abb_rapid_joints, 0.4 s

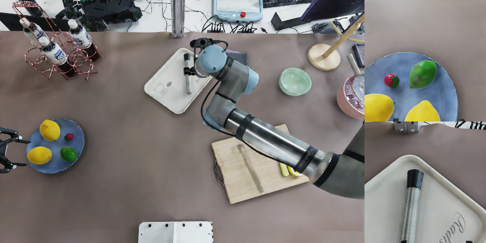R joints 41 -36 55 -57 94 56, 721 -100 60, 44 4 -89, 11 -99 1, 73. L joints -53 -77 -95 -164 -137 16, 353 518 116, 3 -47 -88, -100 -7 0, 75. Camera 212 -14 816, 35 -2 -94, -1 -100 1
T_ROB_R: MoveAbsJ [41.0,-35.7,55.3,-57.1,94.5,56.0], vmax, fine, tool0;
T_ROB_R: g_MoveTo 73.5;
T_ROB_L: MoveAbsJ [-53.1,-76.9,-95.5,-164.3,-137.2,15.5], vmax, fine, tool0;
T_ROB_L: g_MoveTo 75.2;

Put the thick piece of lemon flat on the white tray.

T_ROB_R: MoveAbsJ [45.6,-59.9,78.1,-51.8,105.4,38.2], vmax, fine, tool0;
T_ROB_R: g_MoveTo 73.1;
T_ROB_L: g_MoveTo 75.4;
